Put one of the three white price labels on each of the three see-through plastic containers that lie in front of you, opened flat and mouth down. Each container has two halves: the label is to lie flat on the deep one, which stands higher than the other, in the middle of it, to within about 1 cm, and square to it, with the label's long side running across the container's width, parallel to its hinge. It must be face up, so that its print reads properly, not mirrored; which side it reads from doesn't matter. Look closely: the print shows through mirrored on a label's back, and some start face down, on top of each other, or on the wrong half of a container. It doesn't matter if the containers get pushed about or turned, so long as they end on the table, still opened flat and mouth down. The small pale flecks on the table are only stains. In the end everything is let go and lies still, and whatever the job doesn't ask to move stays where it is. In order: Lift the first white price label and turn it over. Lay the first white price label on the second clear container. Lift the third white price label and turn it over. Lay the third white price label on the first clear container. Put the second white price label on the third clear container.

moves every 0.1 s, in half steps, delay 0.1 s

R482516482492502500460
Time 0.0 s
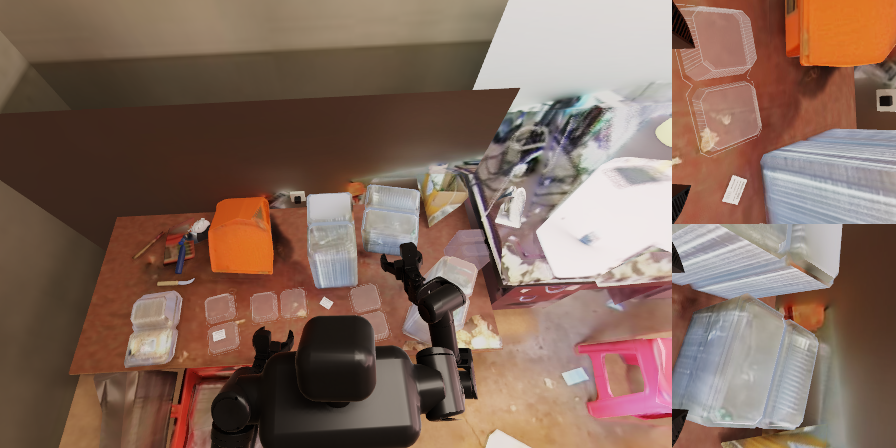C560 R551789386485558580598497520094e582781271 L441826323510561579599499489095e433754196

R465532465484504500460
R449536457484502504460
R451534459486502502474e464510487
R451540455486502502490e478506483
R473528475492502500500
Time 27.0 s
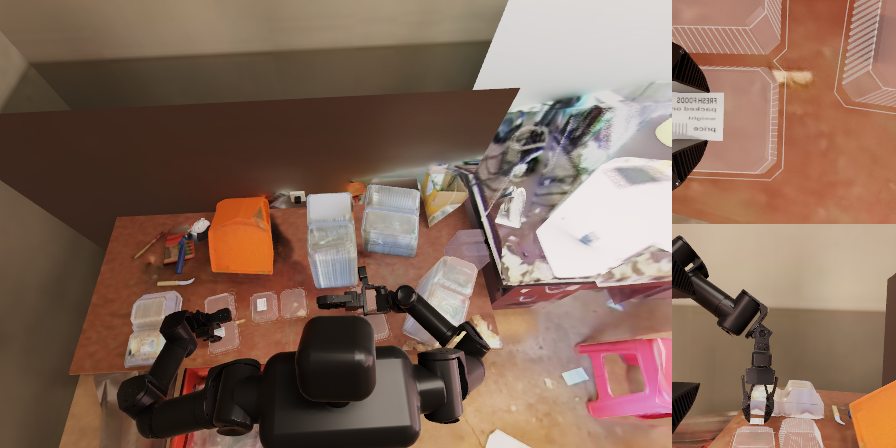C560 R477798337400501494500600507065e594771290 L374858322512599501527497404037e377747252

R490496498506500502500 L522454507504508486500
R492496498506500502500 L532462505504508486500
R490496498508500502500 L550460507504508482500
R488496496510500502500 L556452511504510480500
R490496496506498502500 L538466509502508486500
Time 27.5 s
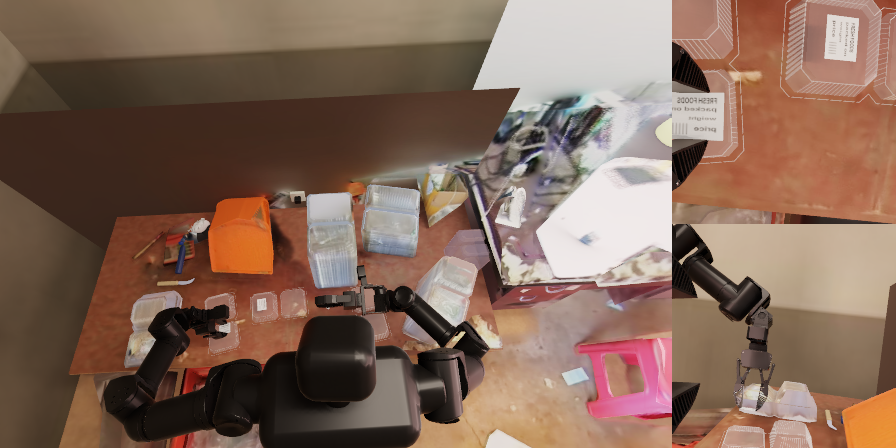C560 R475798337400501494500599514065e594771290 L384846324528596502519497402037e374740250

R492496496506498502500 L540470509504508486500
R492498498508500502500 L552466511506510482500
R490496500510500502500 L560460513508512480500
R490496498 L542472509504508486500
R490496498506500502500 L544472509504506486500
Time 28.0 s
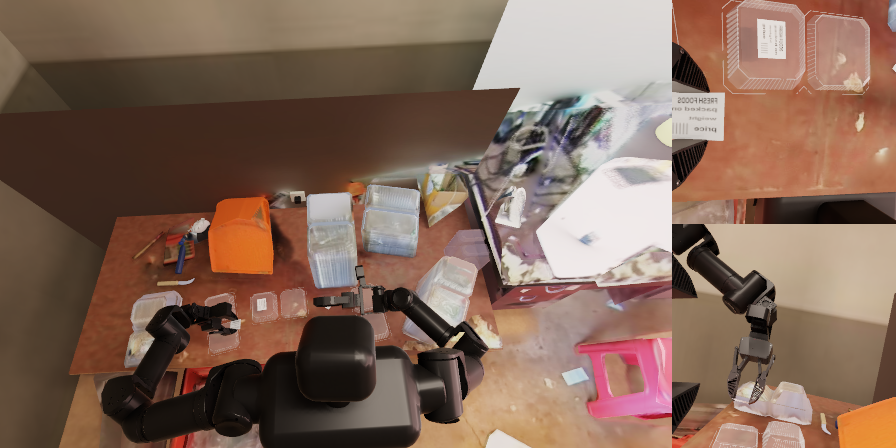C560 R474798337400500494499598520065e593772290 L397838326543590503510498401037e374739250

R490496498508500502500 L556464513508508482500
R490494498508500502500 L564458514510510480500
R492496496506500502500 L544472509506506486500
R492496496506500502500 L546472509506506484500
R490498496508498502500 L556464511508508480500
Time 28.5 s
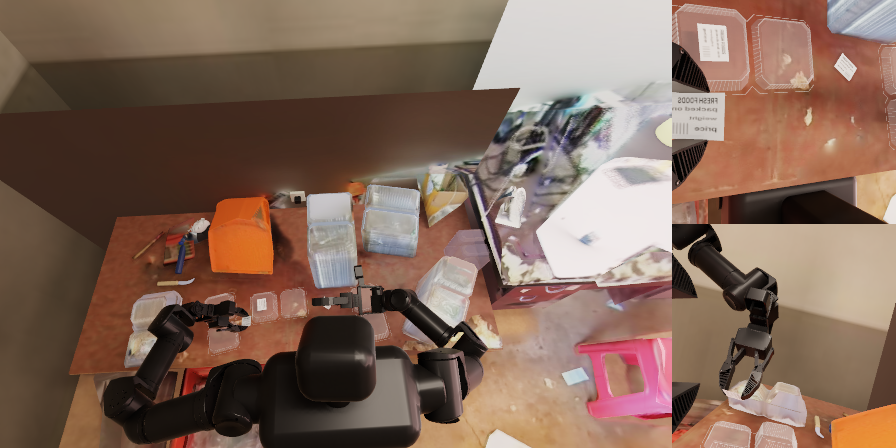C560 R473798337400500494499596527065e593772290 L411829328557582504504502400037e375741249

R490496498510498502500 L564460514508510480500
R492496498506500502500 L544472511506506486500
R492494500506500502500 L546470511508506486500
R492496498508500502500 L556464511510508482500
R490496498510500502500 L564458514509508478500
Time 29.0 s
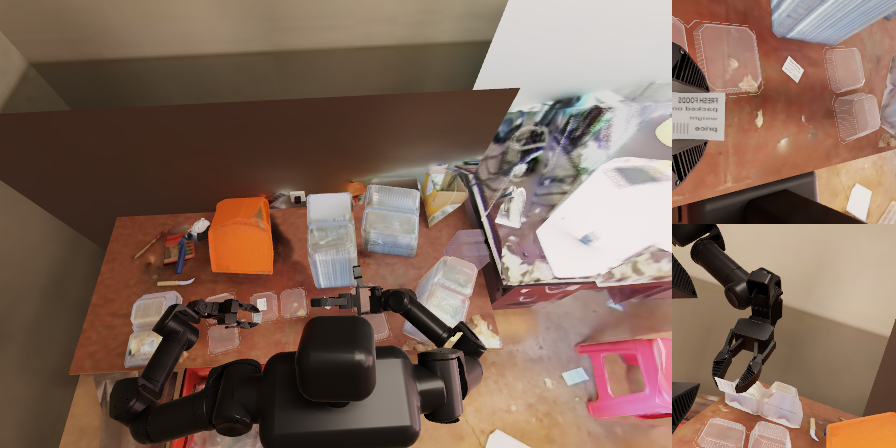C560 R472798337400500494498594533065e592772290 L423822330568573505499507400037e376744249

R492496496506500502500 L544472511508506484500
R492496496506500502500 L544470511510506484500
R490496496510498502500 L556464511510508480500
R490496496510498502500 L560462513509508478500
R488496498510500502500 L560462513513508474500
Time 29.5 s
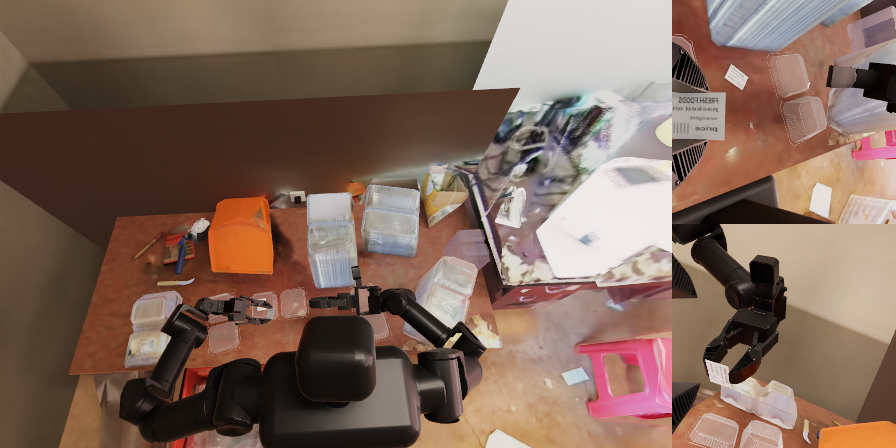C560 R470798337400500493498592540065e592773289 L437814332580560505495515401037e379750250

R488494500514500502500 L560460513517508470500
R490494498510500502500 L540474511512504480500
R490496496508500502500 L538474511512504480500
R490496496510500502500 L544468511515506472500
R490496494506498502500 L532480507512504480500
